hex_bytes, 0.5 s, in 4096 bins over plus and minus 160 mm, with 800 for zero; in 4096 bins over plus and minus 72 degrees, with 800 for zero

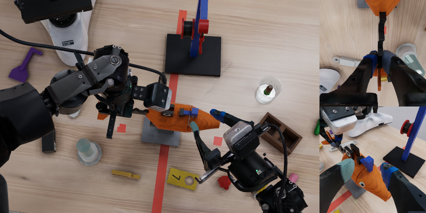R 81 740 219, -59 22 78, 80 1 60, 39. L -77 802 262, 1 100 0, -15 0 -99, 6. Camera 910, 0 95 32, 100 0 0

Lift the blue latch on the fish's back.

7F68088B87FE8087F49108008008008017FF805FFF
